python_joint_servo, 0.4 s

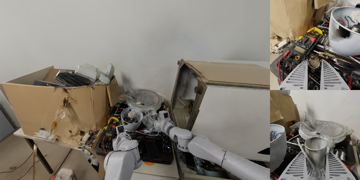R joints -31 -46 -49 -99 52 -10 -21, 688 -102 63, 87 32 -37, 34 -94 0, 64. L joints 67 -16 20 -121 -11 53 50, 521 133 25, 69 27 -67, 36 -93 0, 41. Base. Camera 45 31 644, 88 0 -47, 0 -100 1
right.servo_j([-0.540, -0.796, -0.856, -1.736, 0.913, -0.173, -0.359])
right.gripper.move(0.064)
left.servo_j([1.161, -0.287, 0.349, -2.120, -0.192, 0.919, 0.867])
left.gripper.move(0.041)
base.move(0.000, 0.000, 0.000)

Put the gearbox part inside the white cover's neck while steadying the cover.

right.gripper.move(0.056)
left.servo_j([1.158, -0.284, 0.345, -2.110, -0.193, 0.911, 0.861])
left.gripper.move(0.042)
